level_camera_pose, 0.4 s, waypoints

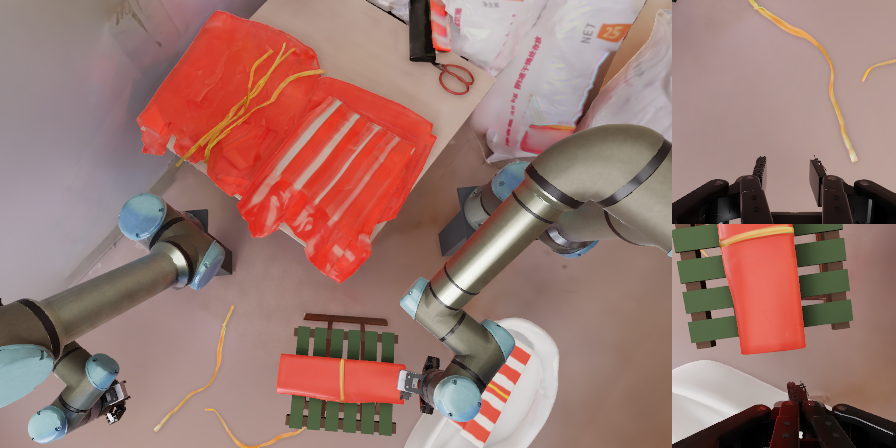R 213 1062 -102, 0 100 0, 20 0 98, 1. L -640 1256 -149, -1 100 9, 43 8 -90, 41. Camera 1514, -1 96 28, 100 1 0
R553765225500600500520500598001 L340814213499600509543508410041

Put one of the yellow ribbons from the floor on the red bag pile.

R555781220500600500507500600002 L345839188500600504566503425033
